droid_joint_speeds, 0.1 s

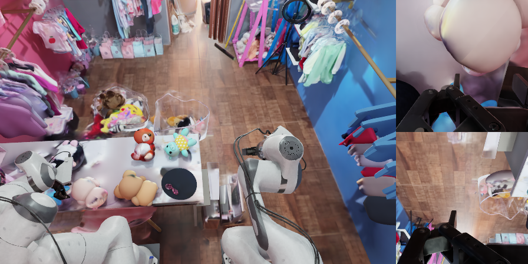R joints -4 -64 -8 -160 -4 126 -10, 345 -311 412, 48 0 -88, -1 100 0, 88. L joints -75 -24 123 -130 27 135 -73, 345 620 105, -5 -9 -99, -98 -17 6, 70. Camera -136 -31 1270, 57 -3 -82, -6 -100 0

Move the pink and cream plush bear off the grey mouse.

[0.00, 0.00, 0.00, 0.00, 0.00, 0.00, 0.00, 0.00, -0.17, -0.21, 0.24, 0.01, 0.23, 0.15, -0.13, 0.21]
